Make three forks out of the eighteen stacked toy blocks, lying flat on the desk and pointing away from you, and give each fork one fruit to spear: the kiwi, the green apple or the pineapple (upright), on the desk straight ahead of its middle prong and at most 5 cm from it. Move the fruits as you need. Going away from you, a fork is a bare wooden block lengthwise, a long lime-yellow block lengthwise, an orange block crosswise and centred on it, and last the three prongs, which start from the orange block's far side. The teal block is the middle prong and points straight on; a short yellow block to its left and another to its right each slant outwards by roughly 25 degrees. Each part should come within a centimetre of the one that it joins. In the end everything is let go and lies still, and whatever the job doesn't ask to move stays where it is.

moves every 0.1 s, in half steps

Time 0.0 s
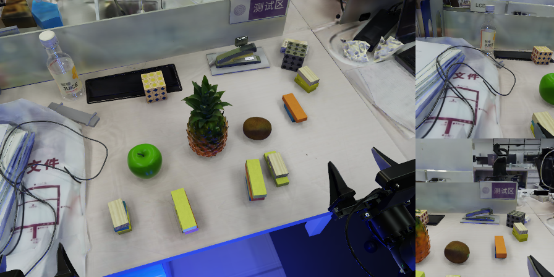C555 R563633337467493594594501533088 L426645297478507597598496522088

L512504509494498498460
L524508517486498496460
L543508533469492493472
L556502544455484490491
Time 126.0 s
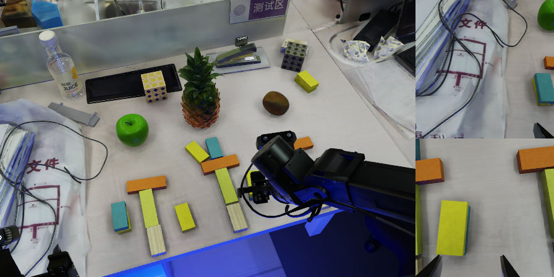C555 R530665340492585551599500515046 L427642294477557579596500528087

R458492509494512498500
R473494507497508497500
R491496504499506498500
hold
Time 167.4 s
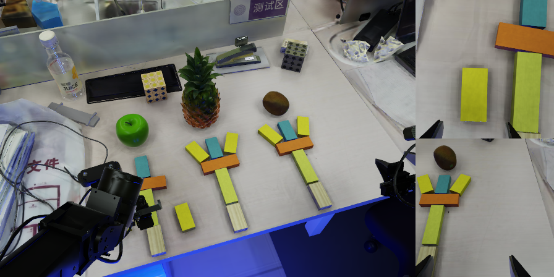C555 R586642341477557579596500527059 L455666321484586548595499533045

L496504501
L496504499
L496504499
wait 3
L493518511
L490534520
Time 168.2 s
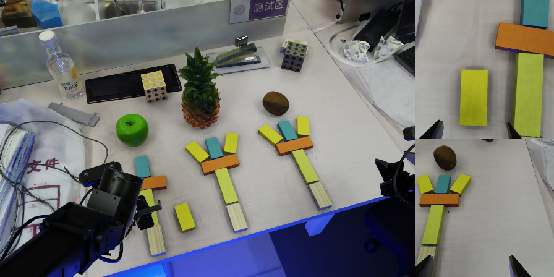C555 R586642341477557579596500527059 L454669322484587547595500532045

L490550528
L492556535
L496546530
L498532522
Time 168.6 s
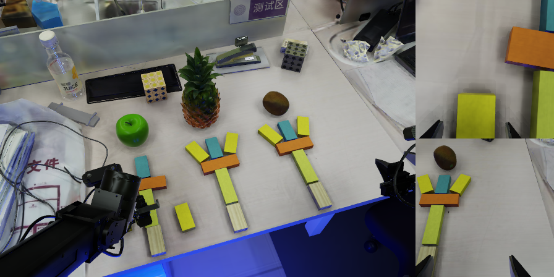C555 R586642341477557579596501527059 L452678327482587547594501533045

L501514513502502499496
L503504505
L503500503
hold
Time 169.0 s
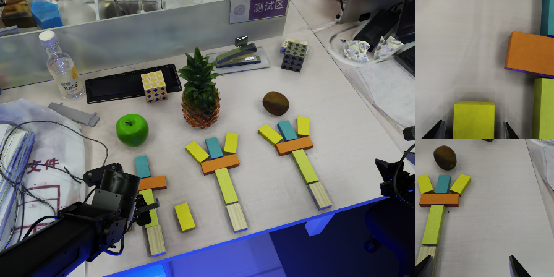C555 R586642341477557579596501527059 L452679328483586548594501533042

hold
hold
L504500501501500498473
L504500501501500498473
L502500501501500498485
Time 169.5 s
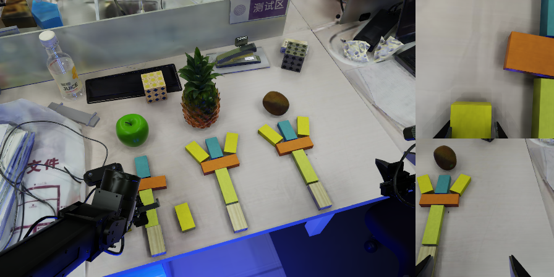C555 R586642341477557579596501527059 L452679328483586548594501533028

L502500499501500498487
L502500499500500500487
L502500499500500500487
L500486500
L499470502
L495458526500494500490
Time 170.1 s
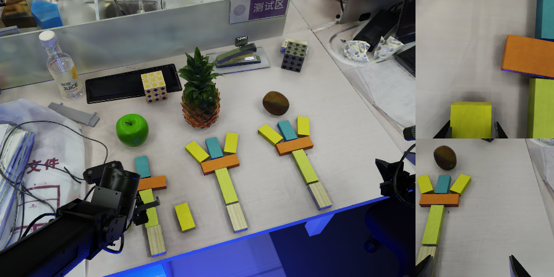C555 R586642341477557579596501527059 L452676329483586548595500533028

L491456549501488498490
L480470580498472499490
L474482595496458499490
L473490592498454501490
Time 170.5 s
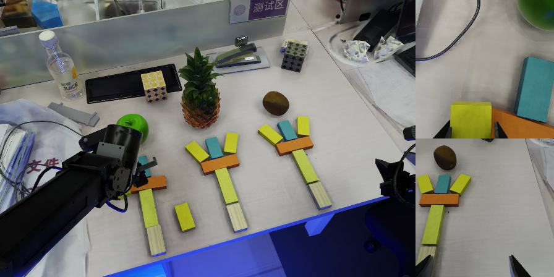C555 R586642341477557579596501527059 L449671346476586545587499549028

L473494584498456501490
L478504565498466501490
L480512549498474501490
L488530522498486501490
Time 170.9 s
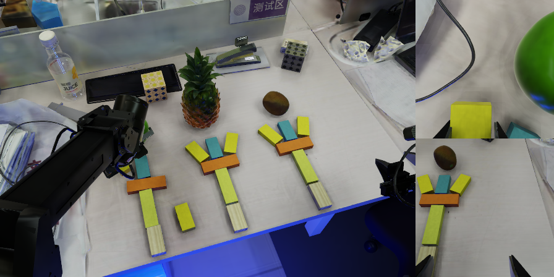C555 R586642341477557579596501527059 L446673359468587538577500564028

L495542503499492502490
L502534494
L507522491
L505506495
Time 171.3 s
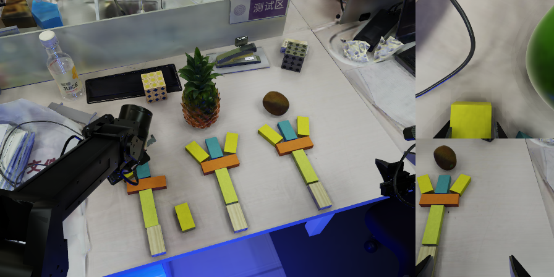C555 R586642341477557579596501527059 L447679358467587537576501565028

hold
L498496499
L498496499
L498496499
L498496499
L498496499
L498496499
L499496498
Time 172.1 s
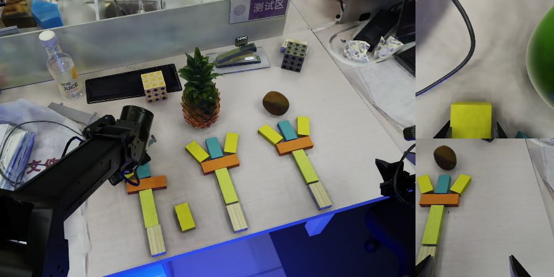C555 R586642341477557579596501527059 L447679358467587537575501566028

hold
hold
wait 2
L500498500500500500514
L500498500500500500508
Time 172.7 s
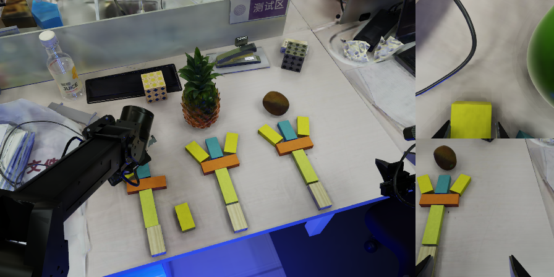C555 R586642341477557579596501527059 L447679358466586537575501566034

L506484493500500500505
L512466487
L537448463500506500509
L557440443500512500509
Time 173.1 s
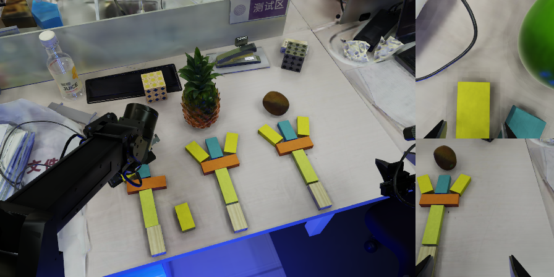C555 R586642341477557579596501527059 L451672353467586539577501564042

L586452420500522500506
L600468407498528499500
L606480402498530499500
L603484404500530500500
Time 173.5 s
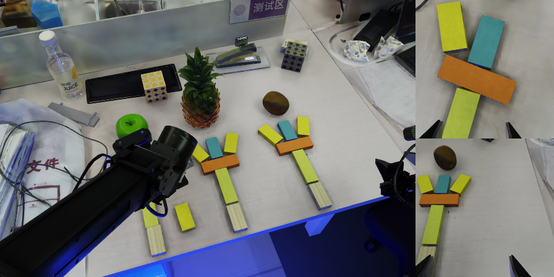C555 R586642341477557579596501527059 L471665336475586544587500548045

L591490417500526500500
L580492427500522500500
L560502446500514500500
L549508457498508501500
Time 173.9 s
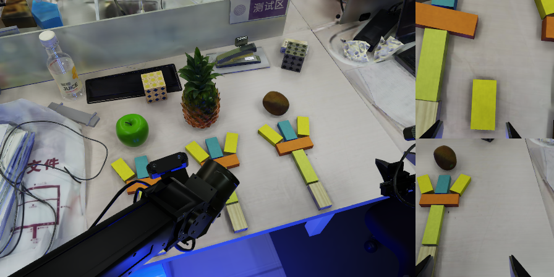C555 R586642341477557579596501527059 L486663323482586548593500536045

L526520482498504501500
L508526500
L498522506
L499512504
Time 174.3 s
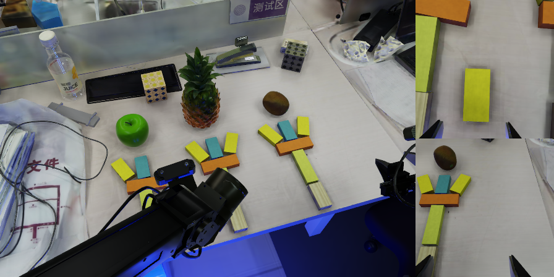C555 R586642341477557579596501527059 L488666322482586547594500535045

L501506502
L499506502
L499506502
L501506502
L499506502
L499506502
L499506502
L499506502
L499506502
L500504500
L500504500
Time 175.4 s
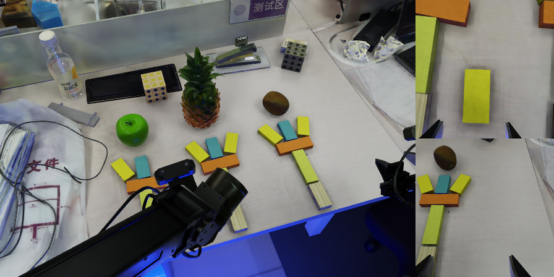C555 R586642341477557579596501527059 L488666322482586547594500535045

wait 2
L497518510
L495536519
L492554529
L491560533
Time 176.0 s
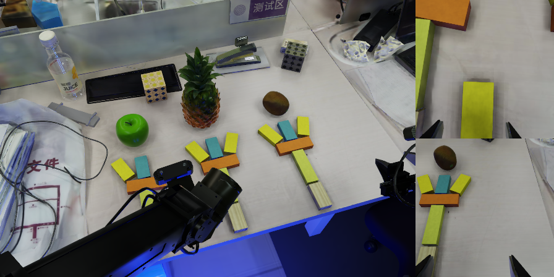C555 R586642341477557579596501527059 L486674326481586547594502535045

L496548528
L501532519
L504514509501502496496
L503508503
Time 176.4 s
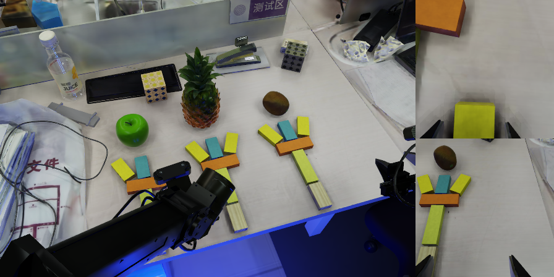C555 R586642341477557579596501527059 L485679329481586547594501535043

L504502499
L504502499
L502502499
L502502499
L502502499498502499473
